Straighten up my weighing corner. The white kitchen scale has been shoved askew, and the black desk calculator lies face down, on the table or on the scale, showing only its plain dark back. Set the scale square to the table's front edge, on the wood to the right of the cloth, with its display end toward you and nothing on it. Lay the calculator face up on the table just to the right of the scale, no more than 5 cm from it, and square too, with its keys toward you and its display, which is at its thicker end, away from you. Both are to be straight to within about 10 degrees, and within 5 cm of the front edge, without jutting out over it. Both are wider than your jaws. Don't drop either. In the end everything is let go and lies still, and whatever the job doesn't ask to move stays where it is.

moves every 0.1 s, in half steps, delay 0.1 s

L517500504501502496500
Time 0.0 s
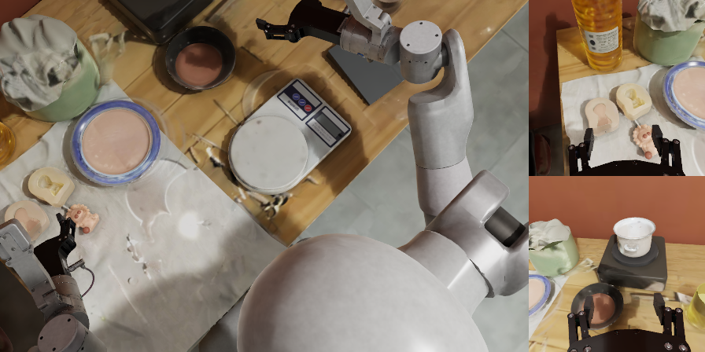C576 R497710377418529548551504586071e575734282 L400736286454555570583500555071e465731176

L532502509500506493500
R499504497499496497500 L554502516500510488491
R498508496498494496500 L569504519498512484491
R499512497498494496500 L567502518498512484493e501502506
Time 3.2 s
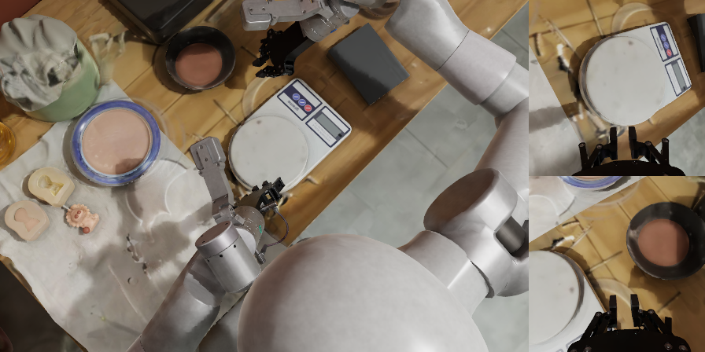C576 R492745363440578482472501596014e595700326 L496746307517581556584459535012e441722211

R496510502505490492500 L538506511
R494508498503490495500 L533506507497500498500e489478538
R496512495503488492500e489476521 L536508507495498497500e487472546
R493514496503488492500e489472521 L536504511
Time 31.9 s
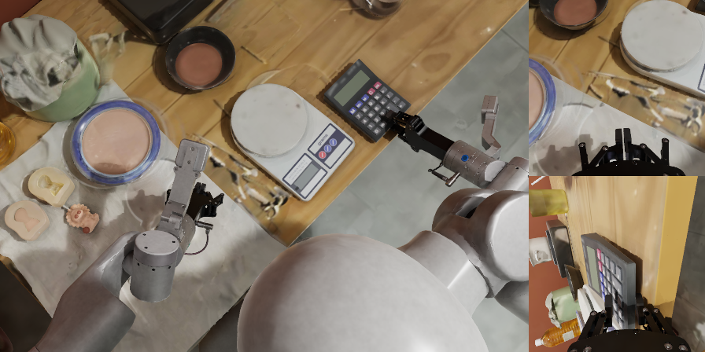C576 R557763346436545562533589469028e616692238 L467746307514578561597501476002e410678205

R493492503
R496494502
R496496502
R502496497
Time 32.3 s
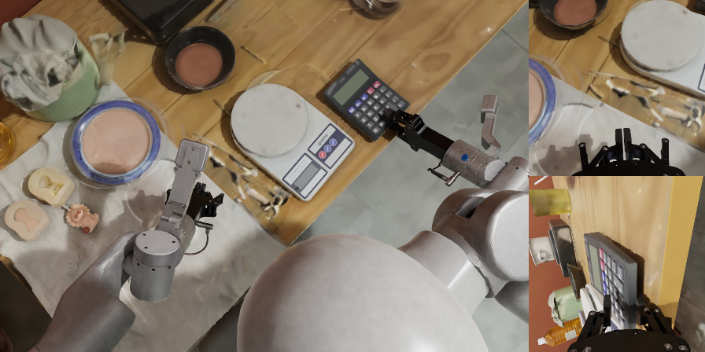C576 R557762346435544562532590470029e617692237 L467746307514578561597501476002e410678205

R508498491
R523500479
R534502470
R542494468
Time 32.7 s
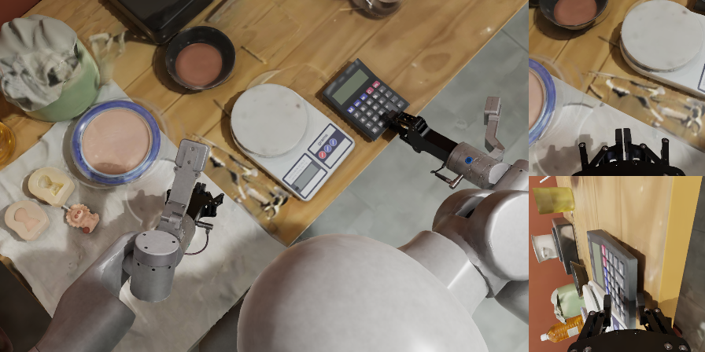C576 R559761344434542562531591471029e617689236 L467746307514578561597501476002e410678205

R547484469
R545466475498502499505
R546458477497502498505
R535464482499500497505
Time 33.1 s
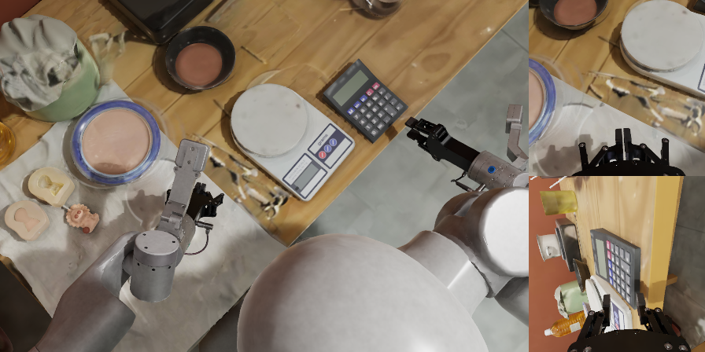C576 R567755339434543562531590470032e617682232 L467746307514578561597501476002e410678205

R525478488e485488476
R514492493e483504482
R507496500
hold
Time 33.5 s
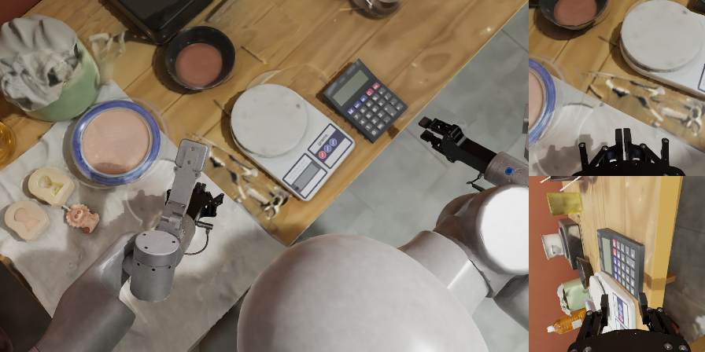C576 R571751337435543562532590470035e615678229 L467746307514578561597501476002e410678205

hold
hold
hold
hold
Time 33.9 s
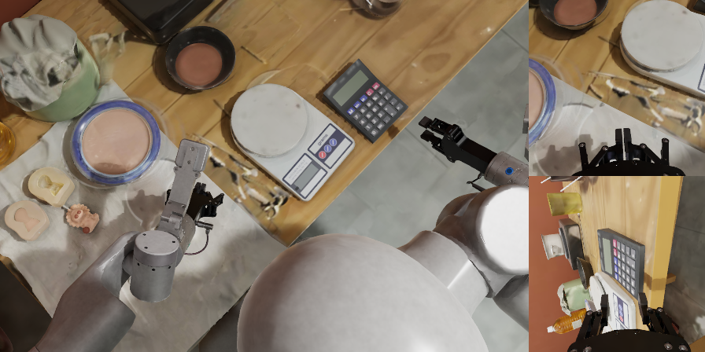C576 R571751337435543562532590470035e615678228 L467746307514578561597501476002e410678205

hold
hold
hold
hold
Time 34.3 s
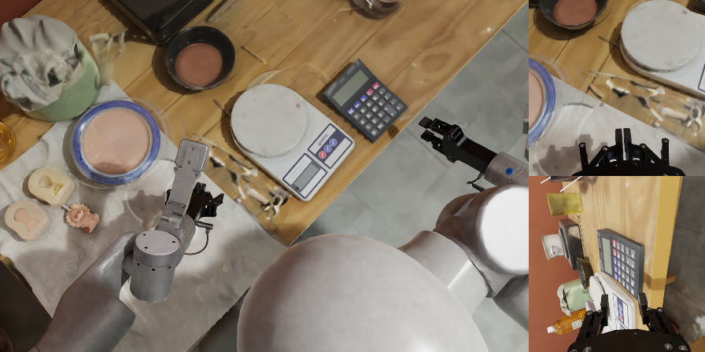C576 R571751337435543562532590470035e615678228 L467746307514578561597501476002e410678205

hold
hold
hold
hold
